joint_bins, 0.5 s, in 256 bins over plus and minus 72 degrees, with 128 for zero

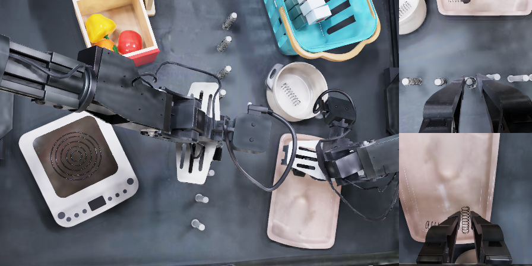R joints 19 8 34 1 47 121, -116 -159 20, 0 -1 -100, 20 98 -1, 14. L joints -9 4 33 -4 15 4, -78 27 98, -11 -60 -79, -99 17 1, 13. Camera -120 202 715, 10 -22 -97, -3 -97 22

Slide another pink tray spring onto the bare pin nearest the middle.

128 127 129 128 126 124 0 128 129 128 128 127 128 0
